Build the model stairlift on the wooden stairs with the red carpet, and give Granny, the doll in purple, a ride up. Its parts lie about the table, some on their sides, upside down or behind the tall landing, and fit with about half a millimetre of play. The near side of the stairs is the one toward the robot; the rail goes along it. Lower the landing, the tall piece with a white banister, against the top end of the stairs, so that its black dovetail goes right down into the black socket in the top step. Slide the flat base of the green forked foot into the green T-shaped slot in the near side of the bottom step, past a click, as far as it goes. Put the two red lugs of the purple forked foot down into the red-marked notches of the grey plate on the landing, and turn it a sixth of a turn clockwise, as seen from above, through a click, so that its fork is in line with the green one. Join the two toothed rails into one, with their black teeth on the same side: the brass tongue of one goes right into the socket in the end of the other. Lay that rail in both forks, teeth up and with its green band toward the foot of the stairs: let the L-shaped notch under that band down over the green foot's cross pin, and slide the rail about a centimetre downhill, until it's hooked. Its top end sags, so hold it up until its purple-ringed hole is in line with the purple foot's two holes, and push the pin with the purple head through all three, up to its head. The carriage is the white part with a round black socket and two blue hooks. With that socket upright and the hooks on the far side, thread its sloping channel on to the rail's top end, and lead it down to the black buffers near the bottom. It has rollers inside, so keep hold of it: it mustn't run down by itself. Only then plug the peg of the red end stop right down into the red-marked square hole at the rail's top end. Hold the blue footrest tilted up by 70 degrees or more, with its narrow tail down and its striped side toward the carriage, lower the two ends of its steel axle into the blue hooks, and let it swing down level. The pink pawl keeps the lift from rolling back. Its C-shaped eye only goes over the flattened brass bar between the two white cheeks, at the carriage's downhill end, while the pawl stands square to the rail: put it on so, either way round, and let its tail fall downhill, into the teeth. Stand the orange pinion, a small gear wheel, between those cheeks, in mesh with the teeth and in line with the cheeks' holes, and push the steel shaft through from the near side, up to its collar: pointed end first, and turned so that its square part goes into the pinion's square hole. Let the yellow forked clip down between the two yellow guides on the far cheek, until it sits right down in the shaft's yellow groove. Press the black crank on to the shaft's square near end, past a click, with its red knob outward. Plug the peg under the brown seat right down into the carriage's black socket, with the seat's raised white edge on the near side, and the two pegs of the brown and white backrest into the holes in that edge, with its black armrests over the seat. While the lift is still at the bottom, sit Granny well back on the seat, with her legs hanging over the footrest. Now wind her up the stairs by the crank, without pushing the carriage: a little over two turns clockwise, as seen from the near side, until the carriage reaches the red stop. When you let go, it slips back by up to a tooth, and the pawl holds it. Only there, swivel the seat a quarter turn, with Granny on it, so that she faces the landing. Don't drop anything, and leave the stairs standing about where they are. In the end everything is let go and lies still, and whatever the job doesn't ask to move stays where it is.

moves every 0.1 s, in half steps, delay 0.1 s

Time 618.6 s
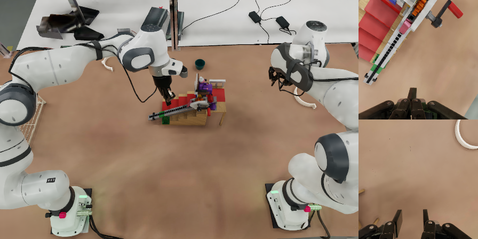C564 R615733412500600500593500462036e610634296 L486732385510596473558472424000e375653343

L463572508532466540500
L463572508537466536500
L464574509540466531500
L462574509542466528500
L463574508545466523500
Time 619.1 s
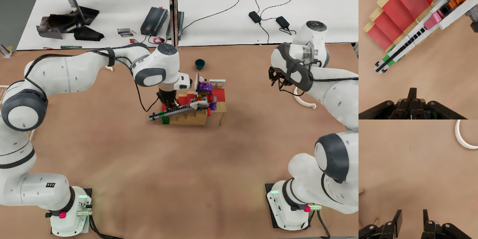C564 R615733412500600500593500462036e610634296 L485746384496599490578497438000e382652340

L463572508547466519500e525464443
L461570507548468513500
L460568508550468510500
L458566507551470505500
L459566506548470501500
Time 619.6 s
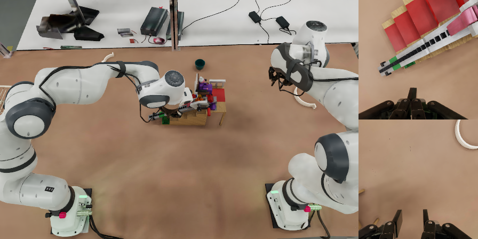C564 R615733412500600500593500462036e610634296 L484760384490599514591515460000e388649334

L460568504547470496500
L461570502547472491500
L464572502545474488500
L465572500543474484500
L467574501541476478500
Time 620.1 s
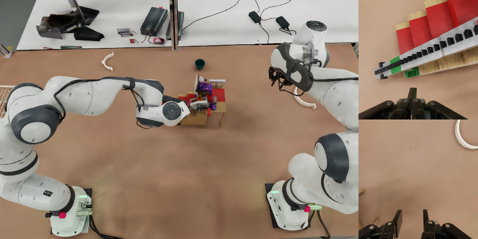C564 R615733412500600500593500462036e610634296 L482775384493592538598514485000e392649331

L470574503537478478500
L474556501526486483500
L480552506519490488500
L486548515513494489500
L489550519511496490500
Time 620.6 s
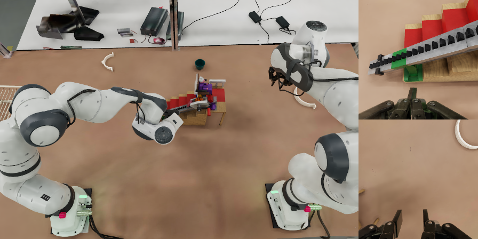C564 R615733412500600500593500462036e610634296 L480784385498584554600503499000e396650331

L488552516510496492500
L490544508505500496500
L494534510
L497526512
L499520521
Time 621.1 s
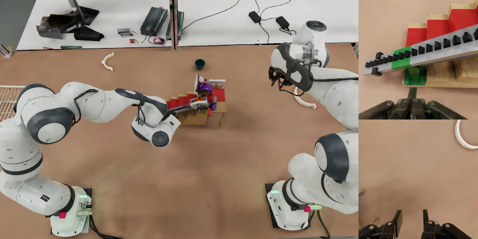C564 R615733412500600500593500462036e610634296 L478789387500583556600498502000e397652333

L501522522
L501524522
L500528519
L499526513
L499524509
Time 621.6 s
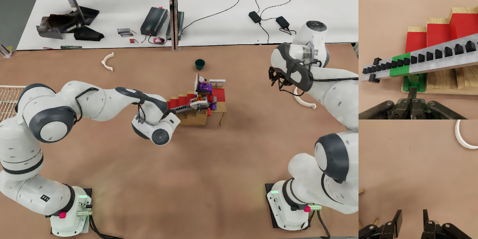C564 R615733412500600500593500462036e610634296 L478790391500582557600498502000e397653334

L499520506
L498518503502504504500
L498516503502506504500
L498518503502506504500
L496516502
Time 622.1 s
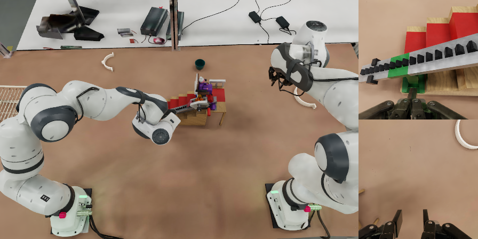C564 R615733412500600500593500462036e610634296 L479791391501582557600498501000e398654335

L496512502
L499506502
hold
L502496501
L500494500
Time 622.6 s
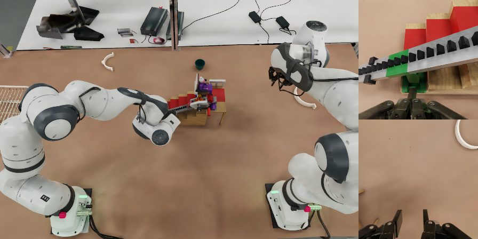C564 R615733412500600500593500462036e610634296 L478793391501582557600499500000e398656336

L499496502
L497496501
L496496502
L497498501
L497498501
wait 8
L499498502
L499498506
L498496508
L498496511
L499496513
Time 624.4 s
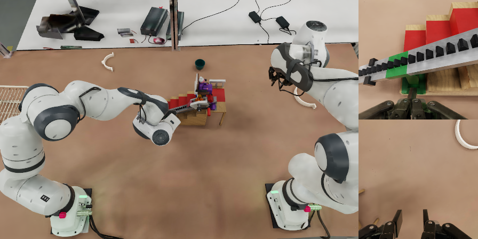C564 R615733412500600500593500462036e610634296 L478793392500582557600499500000e398656336

L498498515
L500498516
L500500516
L500500516
L497502517
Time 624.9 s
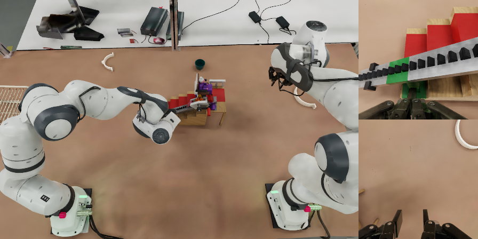C564 R615733412500600500593500462036e610634296 L478792394500581558600499501000e398656336

L497504520499502502500
L497506524
L496506530
L491508530501500503500
L487508529
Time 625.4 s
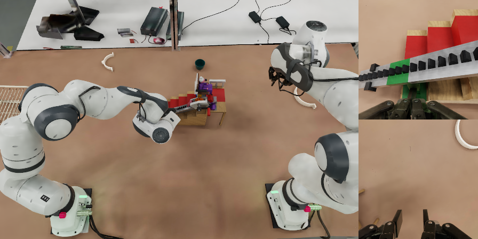C564 R615733412500600500593500462036e610634296 L478792395500581558600499502000e398656336

L490508529
L492508528
L492508528
L492508528
L492508528
L492508528
L492508528
L492508528
L492508528
L492508528
L497506510499502502500
L502504489497504501500
L501504475
L500504458
L499492448
L495480443
L492466444
